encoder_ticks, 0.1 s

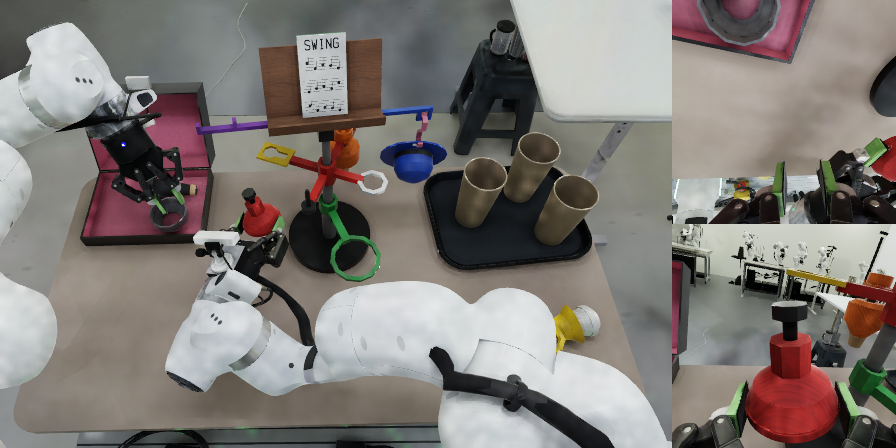R joints 47 42 22 -89 -103 91 115, 541 136 156, 95 -28 -9, -25 -94 24, 78. L joints -6 19 8 -88 -23 85 -16, 558 309 195, -35 -37 -86, 41 -89 21, 33. Camera -1 -8 982, 54 0 -84, -2 -100 -1
2587,2528,2300,1036,877,3084,3356,78,1977,2261,2137,1042,1782,3012,1863,33

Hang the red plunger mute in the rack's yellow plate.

2592,2584,2277,1104,861,3073,3391,38,1976,2297,2137,1079,1829,3032,1914,32
